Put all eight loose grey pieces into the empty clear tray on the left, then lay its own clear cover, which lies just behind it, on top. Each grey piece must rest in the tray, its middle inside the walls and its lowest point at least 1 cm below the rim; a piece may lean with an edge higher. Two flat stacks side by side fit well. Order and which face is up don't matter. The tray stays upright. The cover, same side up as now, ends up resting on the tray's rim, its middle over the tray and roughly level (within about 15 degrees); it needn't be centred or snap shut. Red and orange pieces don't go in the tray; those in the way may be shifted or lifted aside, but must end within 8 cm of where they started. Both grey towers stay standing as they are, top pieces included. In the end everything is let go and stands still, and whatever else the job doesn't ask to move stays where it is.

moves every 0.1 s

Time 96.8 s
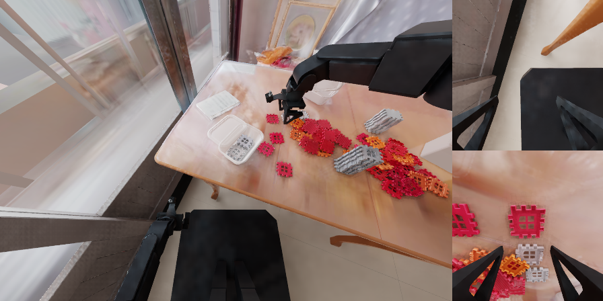C560 R563602352500600499500501600081e601516301 L439681259500595530600500498099e431594179

R505496504
R505496503
R504496503
R502498502
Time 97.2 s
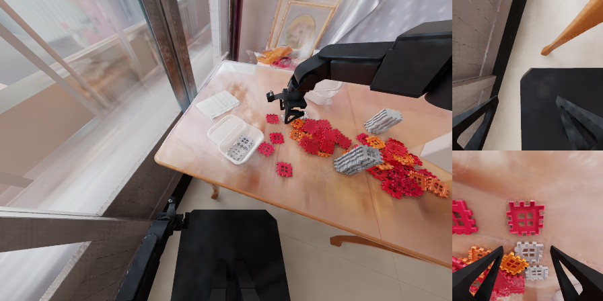C560 R564601352500600499501501600081e602516301 L439681259500595530600500498099e431594179

R500498501
R500498501
hold
R499498501
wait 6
R499502500
R499504500
R500506499
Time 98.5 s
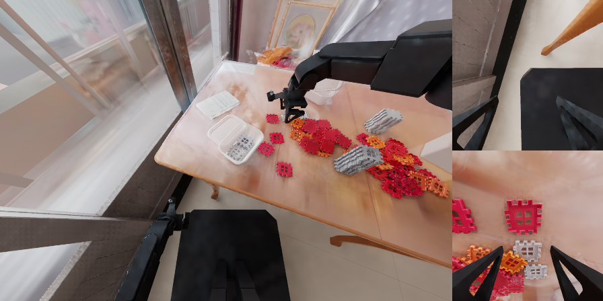C560 R565601353500600500501500600081e602516301 L439681259500595530600500498099e431594179

R500508499
R499509498
R499511497
R499511496
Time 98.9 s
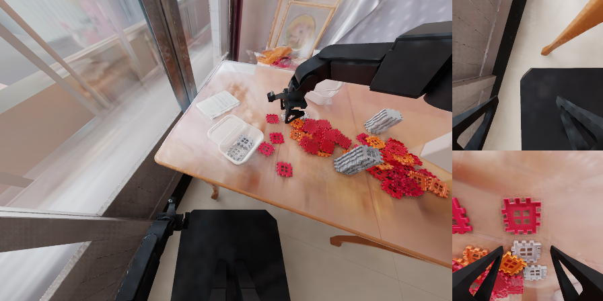C560 R566602353500600501501499600081e602516301 L439681259500595530600500498099e431594179

R499510497
R498508497499499500460
R498507497499499500460
R497506497499499500473
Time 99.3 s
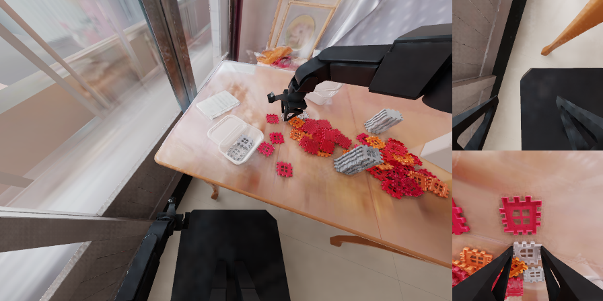C560 R566603353500600501502499600047e602517301 L439681259500595530600500498099e431594179

R497506497499499499493
R497506497
R496506496
R497505496
R496492497
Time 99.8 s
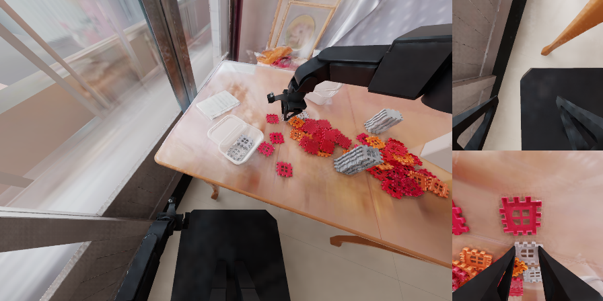C560 R566603353501600501501499600039e602517301 L439681259500595530600500498099e431594179

R496480498
R492478503
R491481510
R489488511
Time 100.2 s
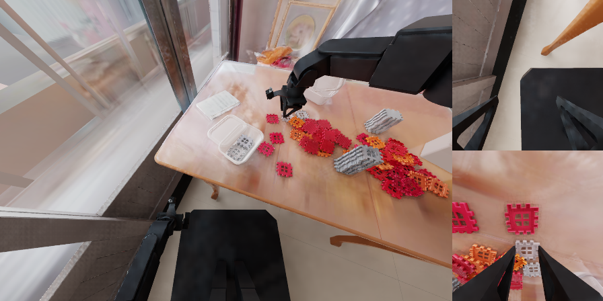C560 R563599354501600499500501600039e600514302 L439681259500595530600500498099e431594179

R488491512
R492472512501498500500
R495453511501495500500
R499460512503497500500
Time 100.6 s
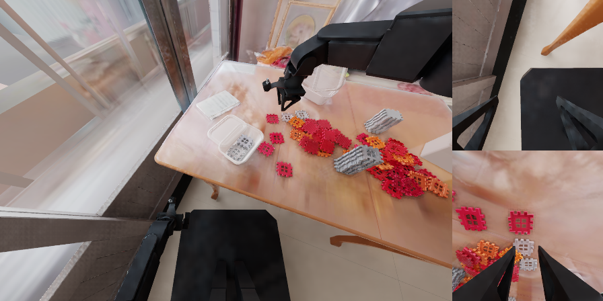C560 R559590357500600499495501600039e596511303 L439681259500595530600500498099e431594179

R501480509e501492499
R502499500
hold
R501495502
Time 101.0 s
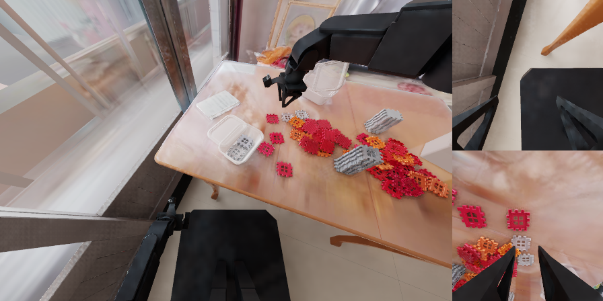C560 R559589357501600499494501600039e596510303 L439681259500595530600500498099e431594179

R502494502
R502495502
R501495502
R500495502
R500496502
hold
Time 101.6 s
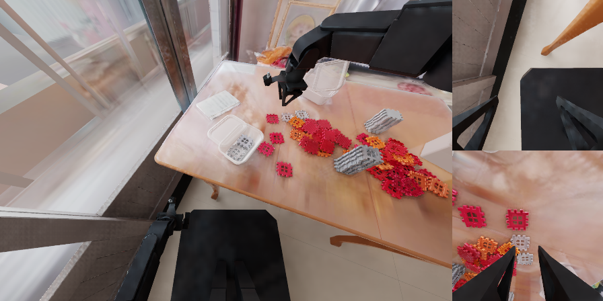C560 R559588358501600500495500600039e596509303 L439681259500595530600500498099e431594179

hold
hold
hold
R509509494500502500536
R515516489500504500536
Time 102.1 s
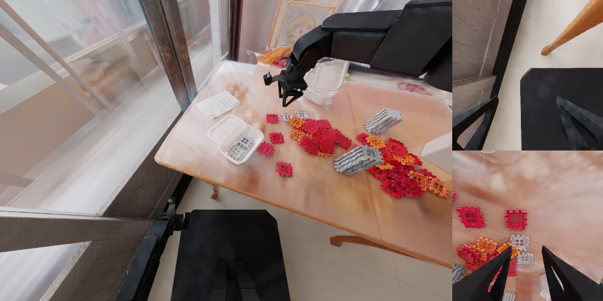C560 R559587358500600501496499600052e596509303 L439681259500595530600500498099e431594179

R520521484499503500523
R517523483498502500505
R509516487
R503513493
